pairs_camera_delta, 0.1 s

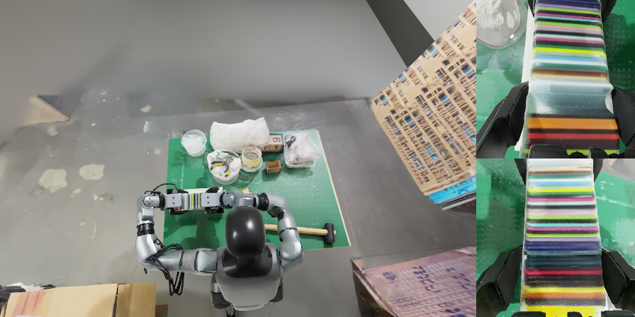R -125 176 1038, -69 18 70, -4 -98 21, 68. L -215 180 1038, 72 13 68, 4 97 -22, 68. Camera 1052, 0 -51 -86

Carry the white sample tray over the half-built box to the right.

R: position x=+12 y=-19 z=-21 rotation rx=+0.4 ry=+0.1 rz=+2.9 grip=-40 | L: position x=+13 y=-24 z=-17 rotation rx=+1.6 ry=+1.2 rz=+2.1 grip=-39
